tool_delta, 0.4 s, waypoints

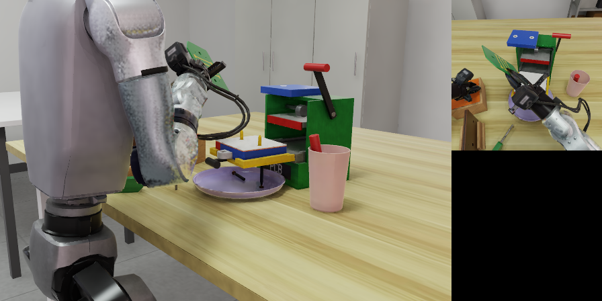R -54 33 918, 6 -27 96, -78 59 21, 3. L -99 198 1091, 69 70 20, -15 -12 98, 23. Camera 291, 0 22 97, 100 0 0

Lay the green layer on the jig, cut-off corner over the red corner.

R549508494492526447497 L500500500500500500501
